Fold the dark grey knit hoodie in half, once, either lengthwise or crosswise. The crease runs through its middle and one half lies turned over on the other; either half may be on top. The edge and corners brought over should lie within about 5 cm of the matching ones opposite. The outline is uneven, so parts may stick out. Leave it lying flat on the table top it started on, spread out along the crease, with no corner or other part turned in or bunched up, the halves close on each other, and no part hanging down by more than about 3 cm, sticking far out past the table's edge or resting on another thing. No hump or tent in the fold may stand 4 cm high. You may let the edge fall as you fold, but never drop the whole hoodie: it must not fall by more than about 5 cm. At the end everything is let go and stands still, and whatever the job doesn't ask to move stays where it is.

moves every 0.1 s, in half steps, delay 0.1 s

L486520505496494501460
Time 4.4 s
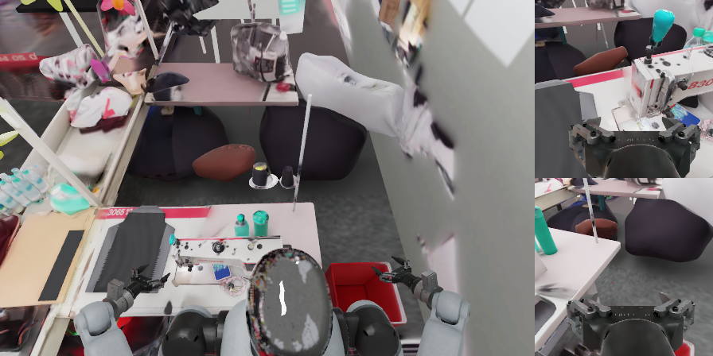C552 R621780354464558573591503542103e603749223 L393780349530558576594498465102e423749219

L473540509491486504460
L462568519484480504460
L456584525480474505464e484510522
L460594533478474504476e481516532
L469598537480476505487
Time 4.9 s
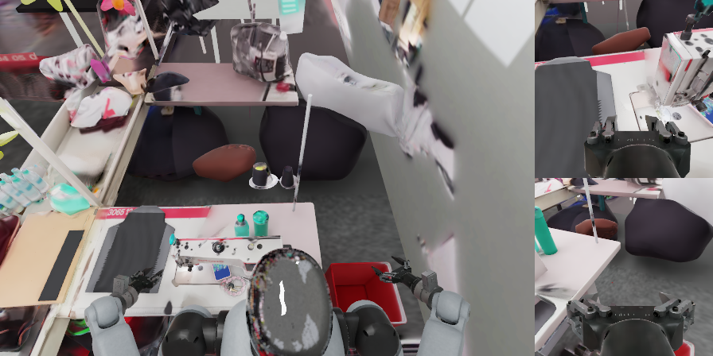C552 R621780354464558573591503542103e603749223 L384796352514568572598499482044e420750222

L480580536485482502500
L490560528489486501500
L491542512489490503500e408422487
L499536498489496501500e447454498
L499518496
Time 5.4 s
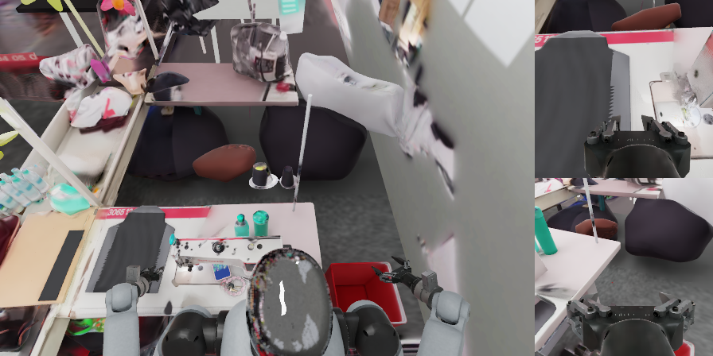C552 R621780354464558573591503542103e603749223 L379811360502576565600500496036e408744226

L499508496
L501504498
hold
hold
hold
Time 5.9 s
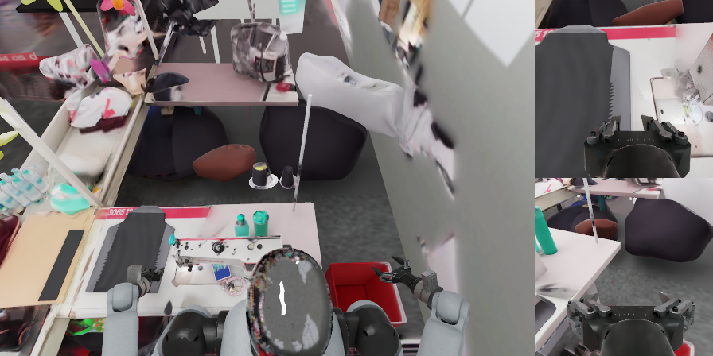C552 R621780354464558573591503542103e603749223 L379812360502577564600500497036e405742226

hold
L500516508
L498528514
L498530516500502500500e475490514
L496524514e470480512
L498522506
L502518501
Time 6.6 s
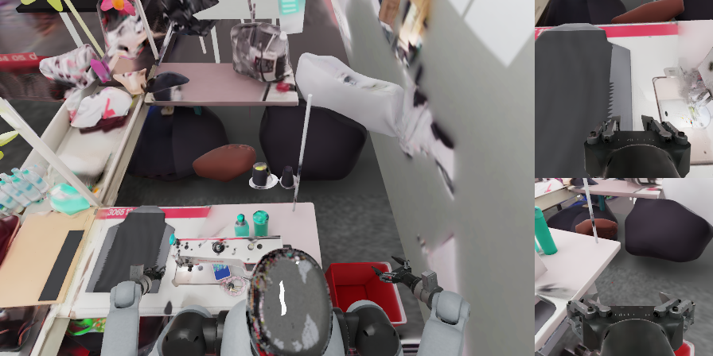C552 R621780354464558573591503542103e603749223 L379819363503577564600500496036e401741229

L499510504e480482505
L498508506e474476505
L498514499
L501514498
L500512500
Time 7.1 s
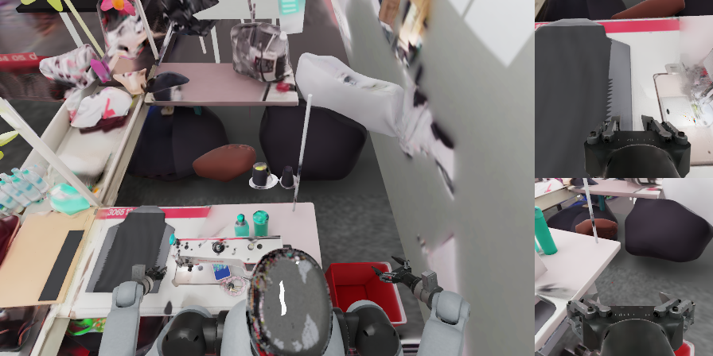C552 R621780354464558573591503542103e603749223 L379821363503577564600500496036e398738230

L499508504e476476506
L499504502500500500463e476474504
L499504496499502502463
L501504496500500500476
L501502498500500500491
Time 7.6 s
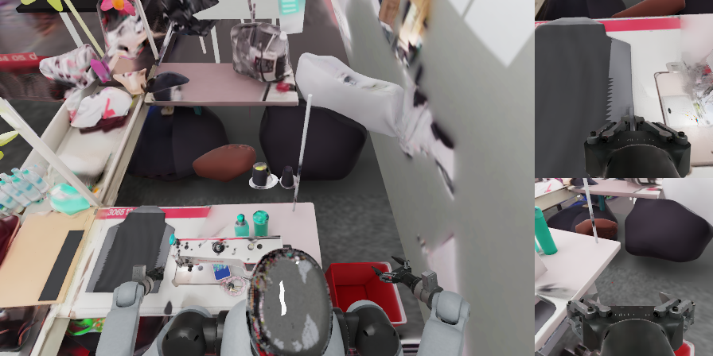C552 R621780354464558573591503542103e603749223 L379822364503576565600500496009e395735231

L501500498500500500491
L500500500500500500491
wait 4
L498470499
L494440500
L472408505501500504491e470444490
L455392506502500509491e461428491
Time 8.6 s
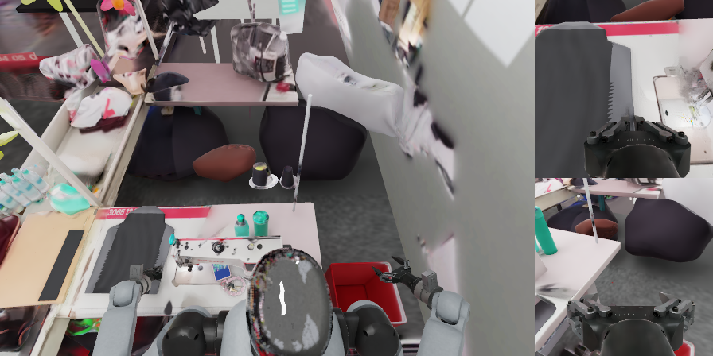C552 R621780354464558573591503542103e603749223 L377813363503577564600499496009e393731229

L432394506501500511491
L426404505501498511491
L409418506503498513491
L399430506503498513491e464430511
L385446504501496513491e460424518
